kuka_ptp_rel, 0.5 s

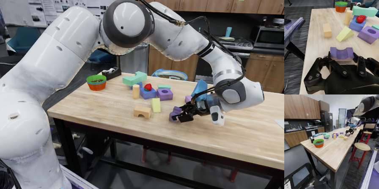R joints -22 47 -32 -86 54 75 23, 485 -271 28, 3 82 -57, 100 -2 2, 74. Camera -141 -401 478, 78 38 -49, 45 -89 2

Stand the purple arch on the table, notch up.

PTP_REL {A1 -0.08, A2 0.19, A3 0.26, A4 -0.11, A5 -0.07, A6 0.34, A7 -0.14}
GRIP(33.7)
